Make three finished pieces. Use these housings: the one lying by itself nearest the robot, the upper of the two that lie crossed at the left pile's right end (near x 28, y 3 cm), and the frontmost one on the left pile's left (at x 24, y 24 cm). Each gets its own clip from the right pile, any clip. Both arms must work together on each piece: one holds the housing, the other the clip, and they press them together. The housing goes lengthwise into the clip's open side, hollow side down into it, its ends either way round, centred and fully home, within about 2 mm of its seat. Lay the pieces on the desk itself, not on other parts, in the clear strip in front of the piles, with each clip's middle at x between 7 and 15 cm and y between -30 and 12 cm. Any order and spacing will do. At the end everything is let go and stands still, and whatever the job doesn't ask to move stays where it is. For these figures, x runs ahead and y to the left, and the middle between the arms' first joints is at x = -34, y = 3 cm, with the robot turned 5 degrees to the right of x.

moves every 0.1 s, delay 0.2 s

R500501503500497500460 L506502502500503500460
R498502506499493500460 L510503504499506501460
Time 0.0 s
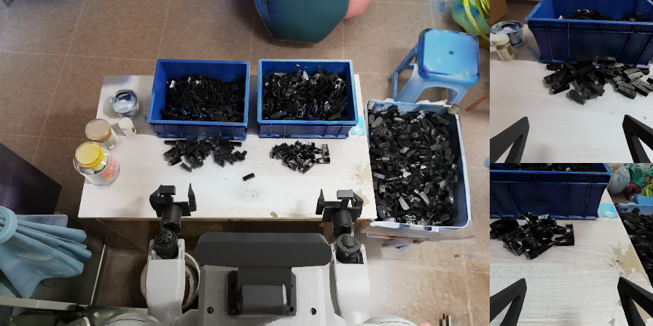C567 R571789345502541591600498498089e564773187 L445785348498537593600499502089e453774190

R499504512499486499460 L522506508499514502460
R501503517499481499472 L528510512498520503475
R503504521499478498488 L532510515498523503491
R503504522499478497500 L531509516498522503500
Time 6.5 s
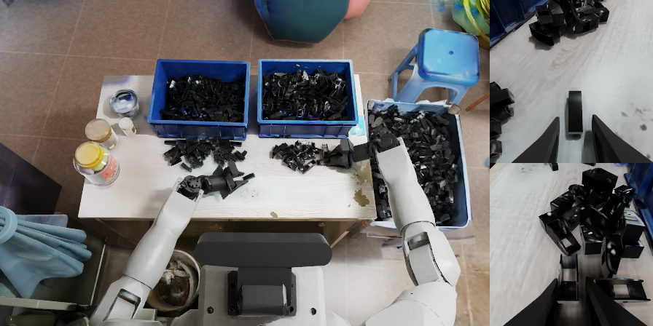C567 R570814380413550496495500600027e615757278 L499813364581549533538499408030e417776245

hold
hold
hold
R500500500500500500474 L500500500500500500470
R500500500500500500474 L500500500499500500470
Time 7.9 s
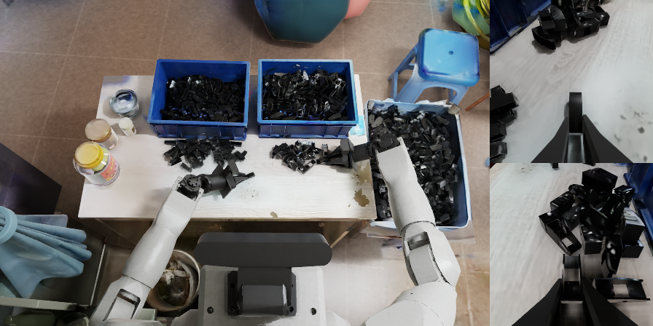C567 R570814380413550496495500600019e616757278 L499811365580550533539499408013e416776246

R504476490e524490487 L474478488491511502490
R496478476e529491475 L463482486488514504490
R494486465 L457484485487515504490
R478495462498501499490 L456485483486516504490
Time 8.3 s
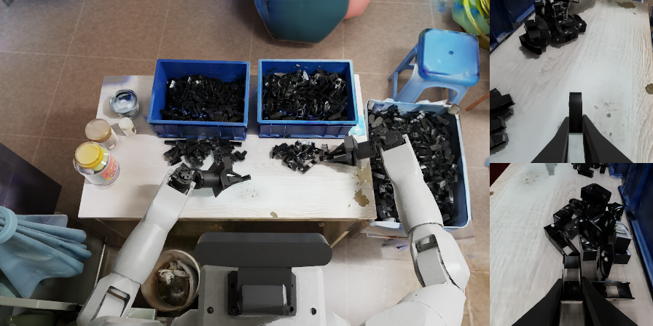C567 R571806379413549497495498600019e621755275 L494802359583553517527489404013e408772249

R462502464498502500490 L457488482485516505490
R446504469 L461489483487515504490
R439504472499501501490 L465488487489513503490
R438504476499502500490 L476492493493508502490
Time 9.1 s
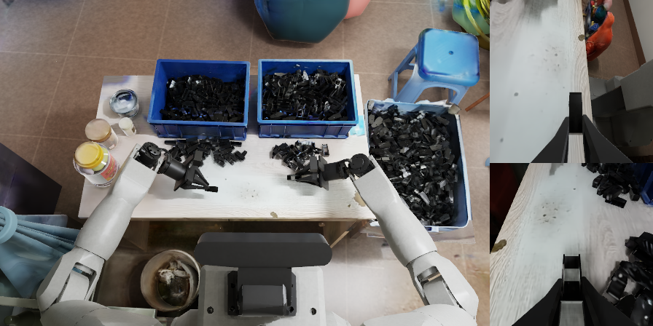C567 R537805359414551503503499600019e622761258 L470793348578556472495461408013e389756262

R438501476500502501490 L496498504
R439501477499502501490e469521488 L507500501502500500490
R439501478499503501490e467521488 L517503498503501499490e501500503
R448506481499503502490 L528505495503501499490e505504502
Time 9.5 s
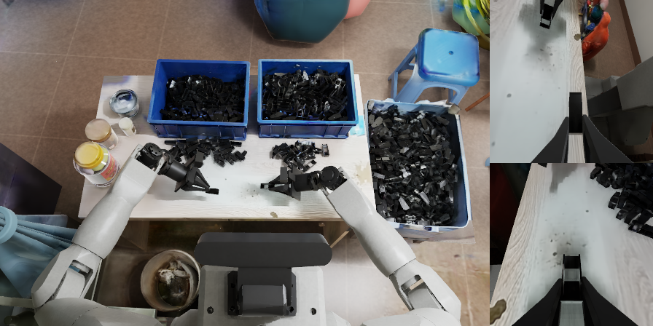C567 R517806353414551507507499600019e615766254 L470793348577557472495460408013e387754263

R459510482 L537504491503502499490
R480516491 L537504494504501498490
R495519498 L535507494504501498490
R501514501 L527511495
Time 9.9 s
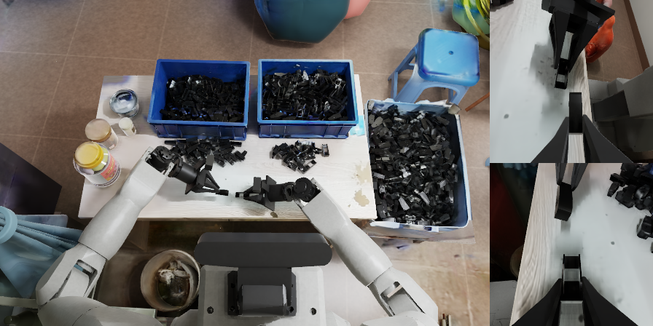C567 R498808346414549508509499600019e605772251 L480795347578558474495465406013e389756264

R500509499 L521514496
R499504498 L513511498
R498501497 L508509500
R499501497 L503505500
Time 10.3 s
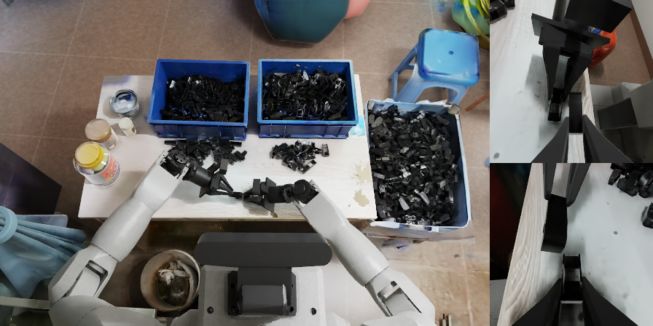C567 R498813347414550509510499599019e603773251 L490798345578557475493468405013e394760264

R499501497 L501503500
R499501498 L500502499
R499500498 L500502498
R499500498 L500502499
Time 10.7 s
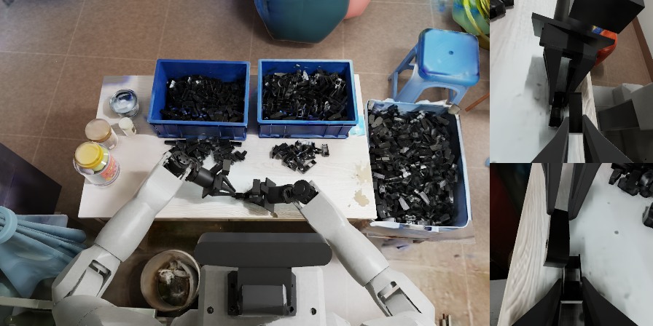C567 R498814347414550509510499599019e603773251 L491799345578557475493468406013e396761264

R499500498
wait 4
L502502501
L505504501501499498490
L504504501
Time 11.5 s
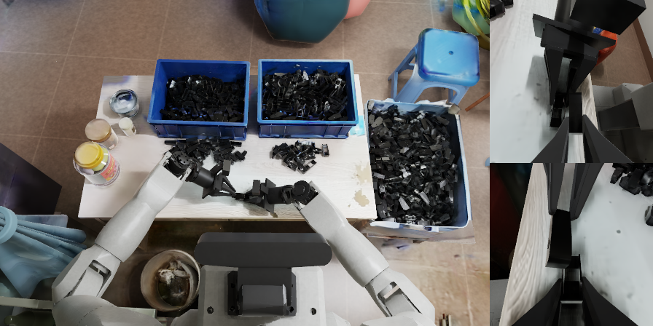C567 R498814346414550509510500599019e603773251 L491800345578557475493468406013e396761264

L505503501501499498490
L505504501501499498490
L504503501
L503501501
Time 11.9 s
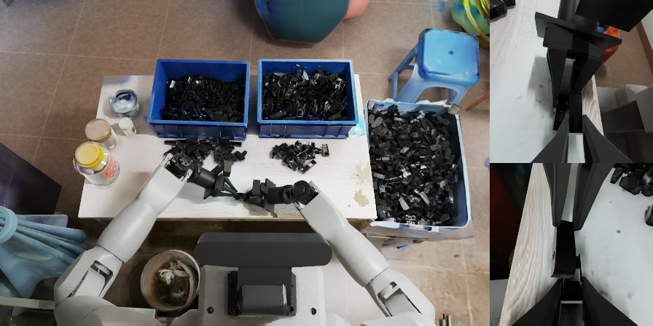C567 R498814346414550509510500599019e603773251 L492802346579556477494470405013e397762264

hold
L501498501
L501498501
L501498500
hold
L501501501501500500490
L501503501
L502507501
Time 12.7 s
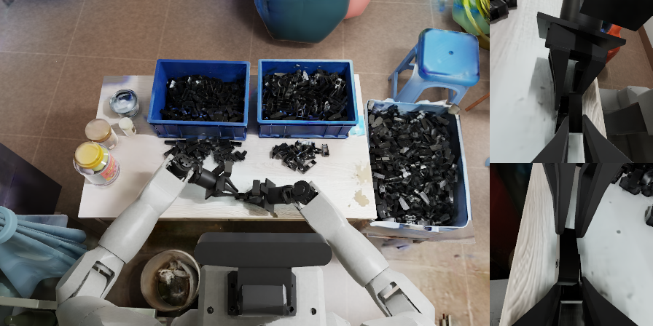C567 R498814346414550509510500599019e603773251 L493802346580556478494470405013e398762264

L501511502
L500514501501500501490
L501514499502501500490
L500508499
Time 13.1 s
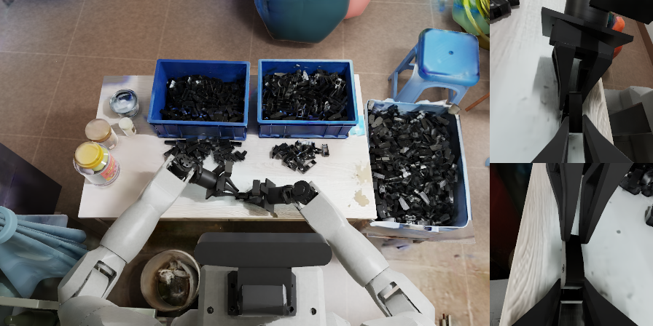C567 R498814346414550509510500599019e603773251 L493805347580556478494471404013e399763264

L500508499504501499490
L500509498508501499490
L500509498506500500490
L499507498510501499490
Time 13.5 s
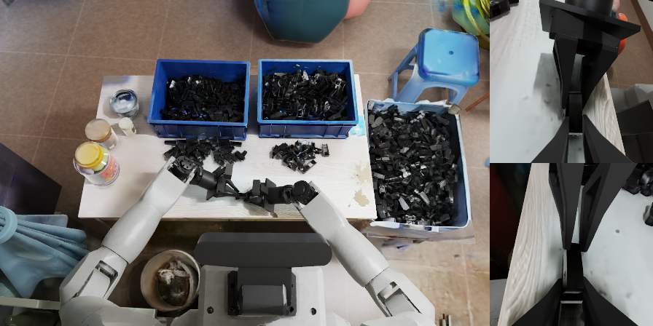C567 R498814347414551510511499599019e603773251 L494808347581555480492477403013e399764263

L499505498516502497490
L498508497516501496490
R498499499 L497510495512500496490
L498508496506500497490
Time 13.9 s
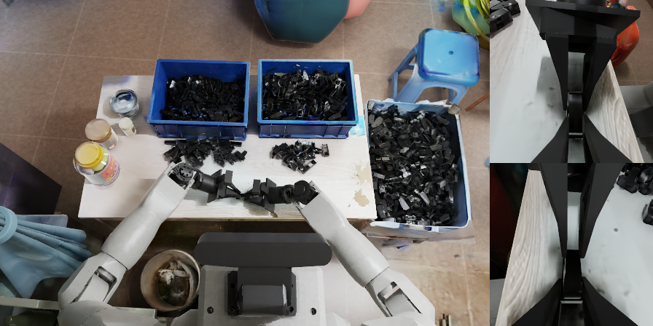C567 R499814347414551510511499599019e603773251 L494809347583555488490494401013e399764259

L498508497
L499505498
L498504499
L498504499
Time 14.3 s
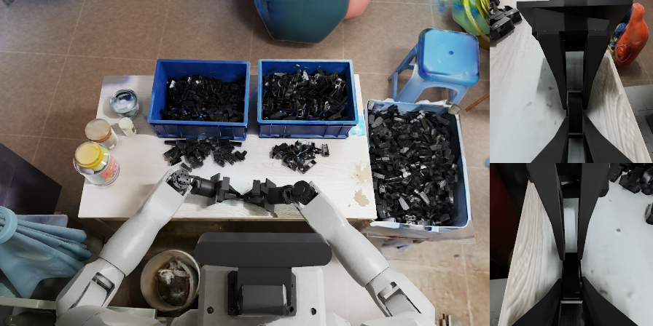C567 R498814346414551509510500599019e603773251 L494811346585552493489503401013e398765256

L498503500
L499503499
L499503499
L499503499
L500502500
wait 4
L500500500
L500499499
R500500500500500500526 L500499500501500500530
R500500500500500500526 L500499500501500500530
R500501500500500500523 L500498498500501499525
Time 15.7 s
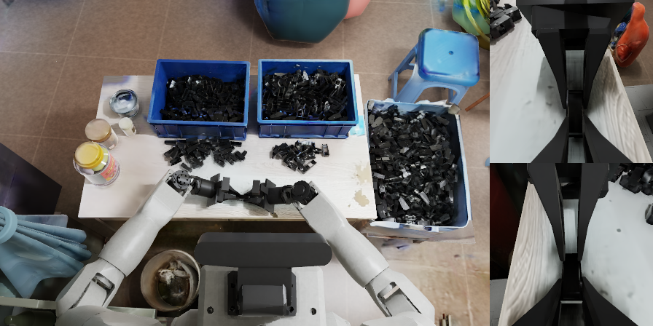C567 R498814346414551509511500599021e603773251 L494811347585553494490504401017e398765255

R503503500500500499505 L501495499500501498506
R503503500 L500494500
R502502500 L500495501
R502502500 L500496500
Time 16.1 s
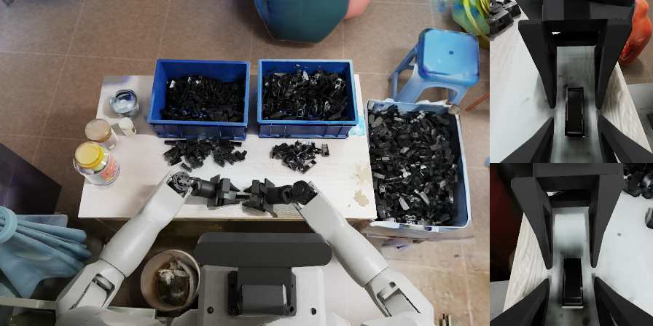C567 R497814346414550509510500599043e603773251 L494813346585553494491504400041e398765255

R502497500 L498494501
R502493500 L497491501
R504484500 L493484502498500500500
R506478502500502499500 L491479502496500500500
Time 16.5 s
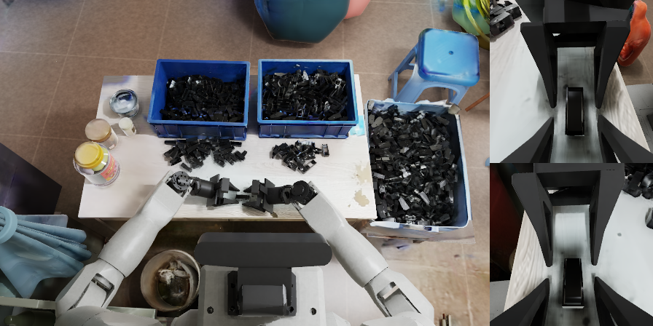C567 R497813346414550509510500599043e603773251 L493812346585552494491504401041e397764255

R505477513500506497488 L488480507491500501505
R502481522499510496488 L487483511486500501505
R497487534498515495493 L488483517482500501500
R492488542497518494500 L488487519480499501500
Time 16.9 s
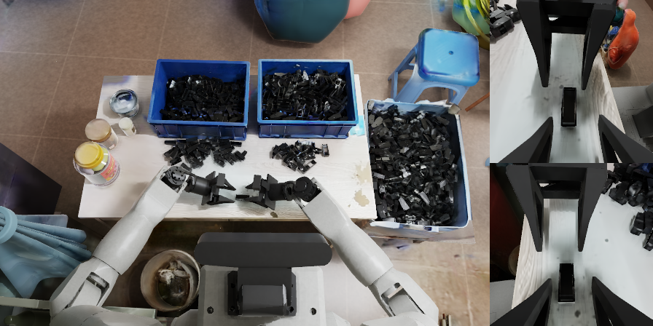C567 R500806349416553513515500599035e604773251 L490805346585552487489493401044e395762257

R489486546497520493500 L490488519480499501500
R490487547498520493500 L492489516479500501500
R491489547498519493500 L492489515479500501500
R491490546497519493500 L491487518479499501500
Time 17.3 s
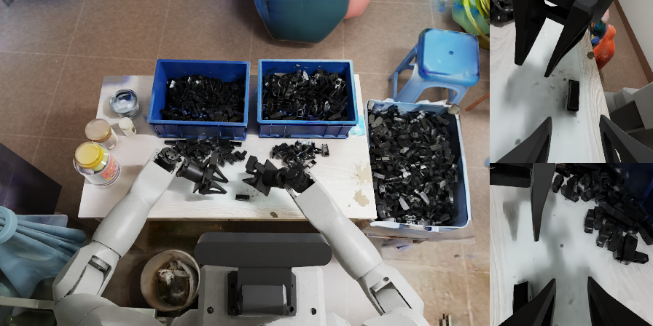C567 R498803364428562531541502591030e595775256 L483801352583548473490464407045e396760267

R491493539497517495500 L491487517480499501500
R490496531498513496500 L491489517481499501500e499482531
R494508517499507498500 L494491513486500500500e495481526
R497516508499503499500 L494492511491500501500
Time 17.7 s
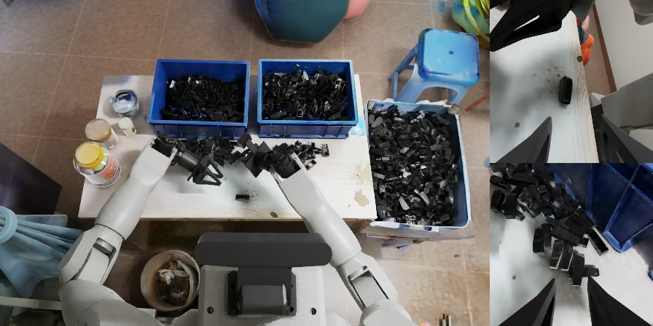C567 R496800381443569545562500578030e581777263 L480797356583539459491438422045e399757277

R501517502 L493493510496499501500
R502514500 L496496505
R501506500 Le493491505
R501503500 Le493492504
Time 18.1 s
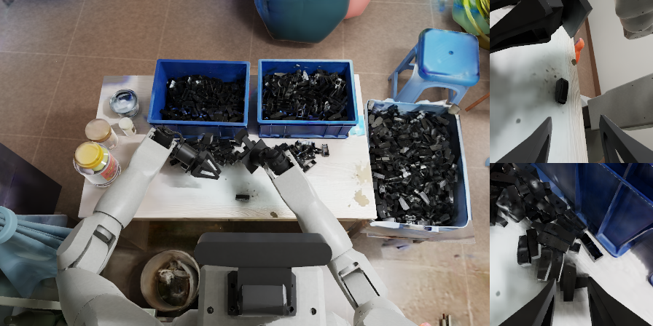C567 R495804385447571546566500575030e576777265 L478794360582535455491430430045e398753284

L498501502
L498496505
hold
L502502497
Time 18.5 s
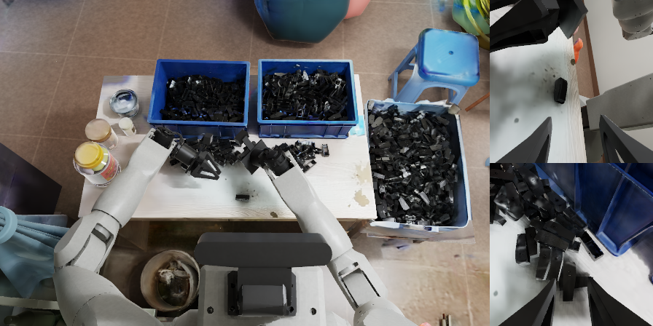C567 R495805385447571546566500575030e576777264 L478794360583534455491429430045e397751285

L502502497
hold
hold
hold
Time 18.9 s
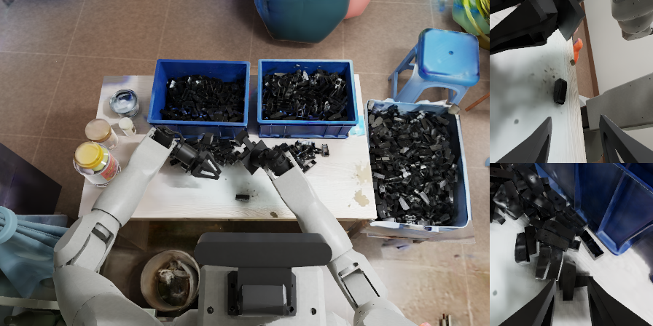C567 R496805385447571546566500575030e576778264 L478794359582534454491429431045e397751285

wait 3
R499501499500499500500
R499503499500498500500
R499506499
R499507499
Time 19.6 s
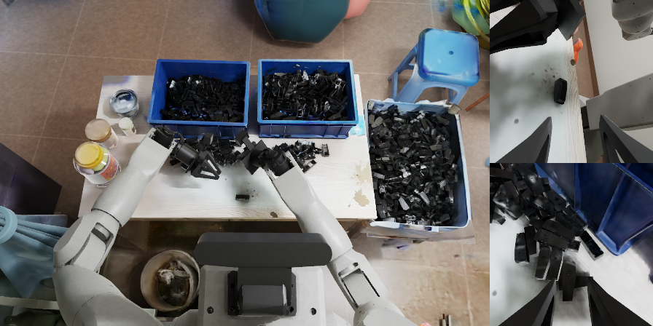C567 R495806384447571546566500576030e576778264 L478795359582534455491429431045e397751285

R501507500500499500500
R500504500
R500505500
R501506500
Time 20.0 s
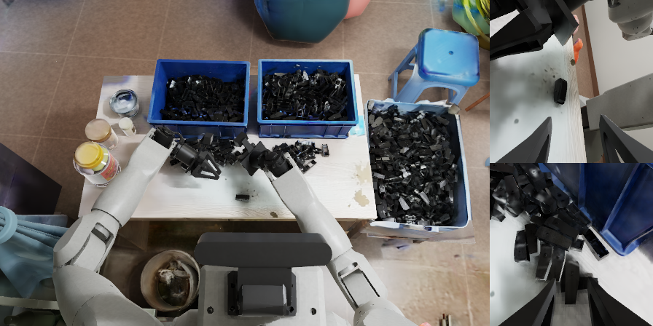C567 R495808384446571546564500576030e576778264 L478795359582534455491429431045e397751285

R501504500
hold
hold
hold
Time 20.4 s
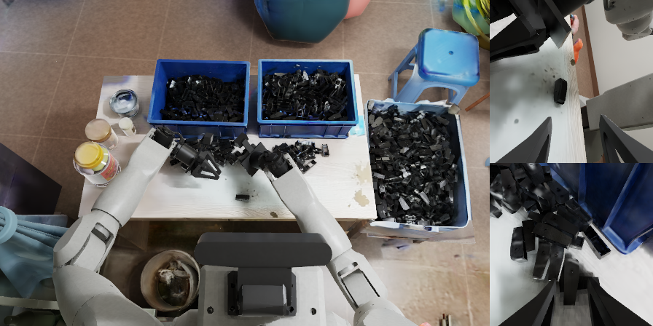C567 R495810384446571546564500577030e576778264 L478795359582534455491429431045e397751285

R500500499500499500469
R500500500500500500470
R500500500500500500483
R500499500500500500488
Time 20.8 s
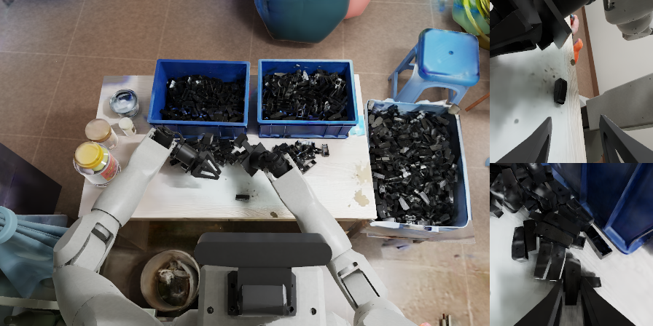C567 R495810384445571545564500577015e576778264 L478795359582534455491429431045e397751285

R500500500500500500488
R500499501500500500488
R500496500
R500491500
R501483499501500500490
R501477498502499499490 Le492490505
R504480492507495497490 Le490488506
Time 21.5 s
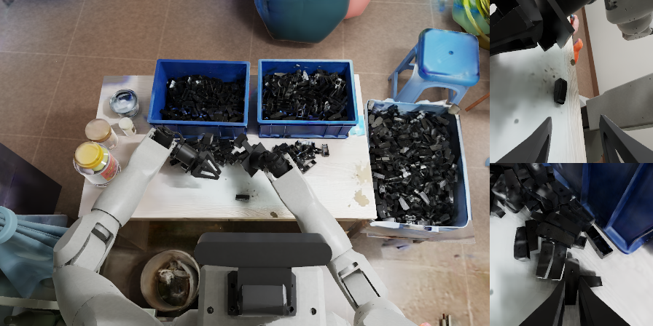C567 R495809384446571545564500577013e577777264 L478795359582534455491429431045e397751285

R508486487511492496490 L496498503
R512493481514489494490 L497495506
R516499477515488493490
R516502474516487492490 L511504499e499493508
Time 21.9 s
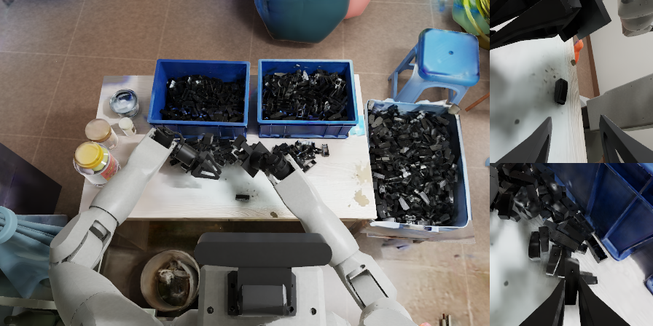C567 R495801381445567549557488581013e583776263 L478794360583534455491429430045e395748287

R516502474516487492490 L520505502e505495512
R515500475516487493490 L530505506501501500500
R516498476517488493490 L540499510
R516499476517488492490 L543502503
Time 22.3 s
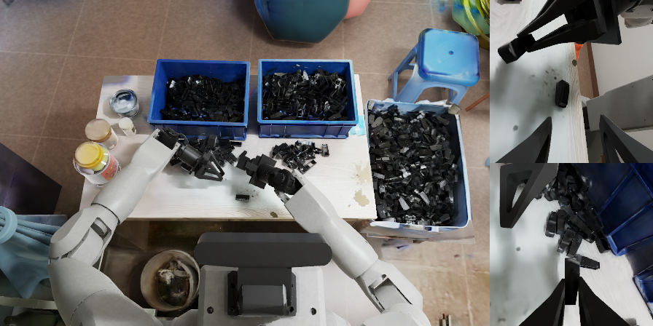C567 R500800371442562553540464585013e599773257 L482796359582535454492428431045e396747289

R514500474516487492490 L540505495500502499500
R513500475516487493490 L532506492
R514498478516488494490 L527507491e508502504
R512500483511492495490 L520505493e504500503
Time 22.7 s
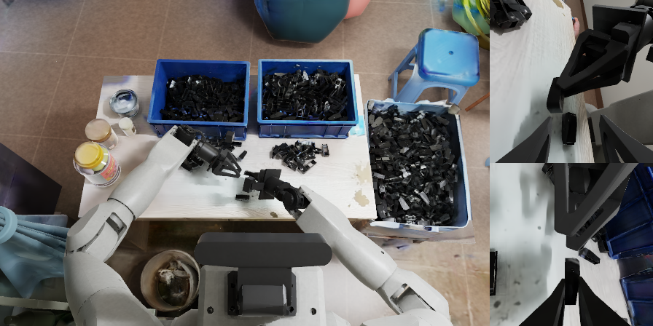C567 R504799362438554557520441578013e612768252 L496796361582534454490430430045e404750293

R508501487507495496490 L514502494
R504500494503497498490 L507500499
R499498497 L504499501
L502499500
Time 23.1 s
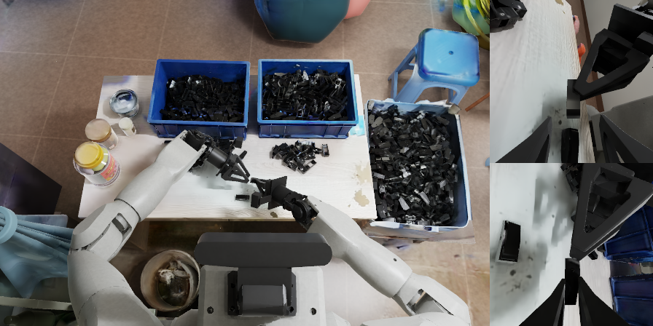C567 R509800356436550558507429570013e621764248 L503799358581534453490429430045e406751293

hold
hold
hold
L503499500
L503499500
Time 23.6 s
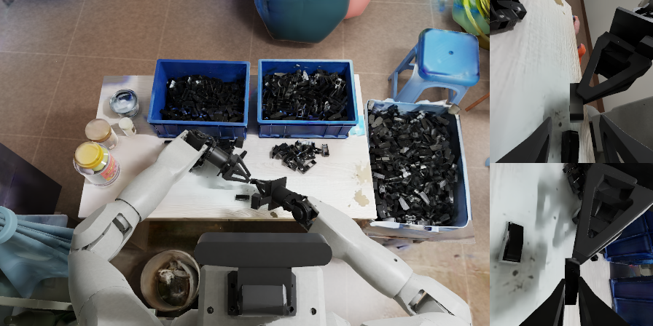C567 R509800355435551557507429570013e621764248 L503799358582534453490429430045e406751293

L506499499
L509499499
L509498499
L507498499
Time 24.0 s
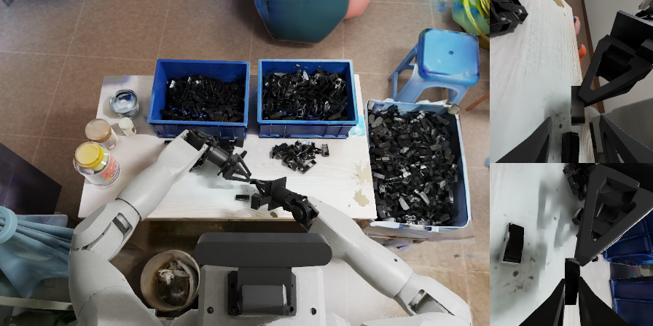C567 R509799355435551557507429570013e621764248 L504799358582535454490429430045e406751294

L504499499
hold
hold
hold
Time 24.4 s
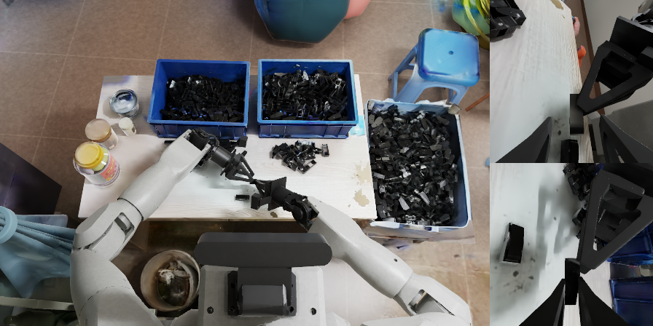C567 R509799355435551557507429570013e621764248 L506798358582534454490429430045e407751294

L501500499
L500501498
L500501498
L499501498
L499501498
L499501499
hold
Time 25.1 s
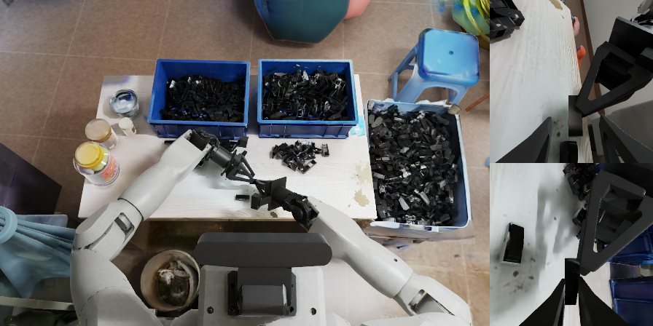C567 R509799355435551557507429570013e621764248 L506798358582534454490430430045e407751294

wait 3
L499501499
L498501499
L497502499
L497503499
L498502499
L499501499
hold
